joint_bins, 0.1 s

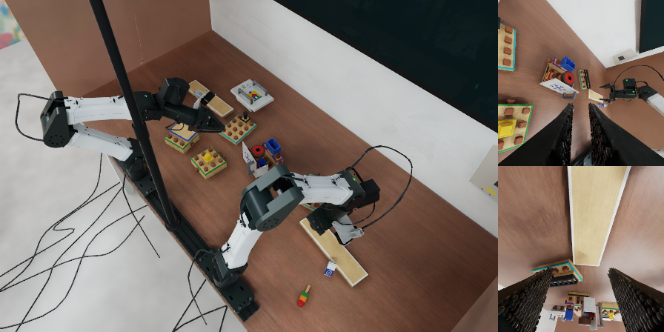R joints -18 109 79 -59 -15 78, 346 -317 79, 8 23 -97, -99 10 -6, 79. L joints -17 50 33 -13 22 -51, 267 99 215, 65 -60 -47, 0 -62 79, 24. Camera -168 -549 1070, 38 44 -81, 76 -65 0

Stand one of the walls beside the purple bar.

128 128 128 128 128 128 224 128 128 128 128 127 128 67
